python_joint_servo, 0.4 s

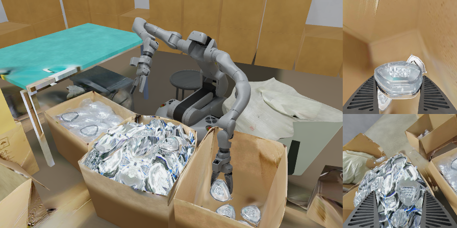R joints 84 -59 -122 -136 167 13 -52, 577 -53 747, 69 28 -67, -12 -87 -49, 119. L joints -9 67 75 -63 -77 58 4, 533 609 325, 25 21 -94, 7 -98 -20, 114. Camera 1476 1079 1552, -61 -56 -56, -68 73 0
right.servo_j([1.469, -1.034, -2.127, -2.379, 2.920, 0.235, -0.900])
right.gripper.move(0.119)
left.servo_j([-0.164, 1.174, 1.302, -1.107, -1.346, 1.006, 0.063])
left.gripper.move(0.114)

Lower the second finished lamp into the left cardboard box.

right.gripper.move(0.120)
left.servo_j([-0.139, 1.177, 1.309, -1.117, -1.339, 0.971, 0.067])
left.gripper.move(0.077)
